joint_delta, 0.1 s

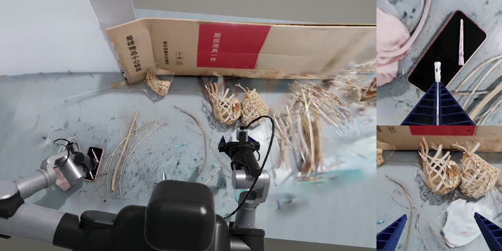R joints -10 -8 -7 -138 -15 87 -92, 438 -221 218, 80 12 -59, 14 -99 -1, 103. L joints -27 98 -61 -116 58 43 8, 268 444 63, 22 14 -97, 56 -83 0, 5. Camera 42 -37 1324, 36 2 -93, 9 -100 1

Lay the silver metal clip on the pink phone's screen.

L514465487558483477500495
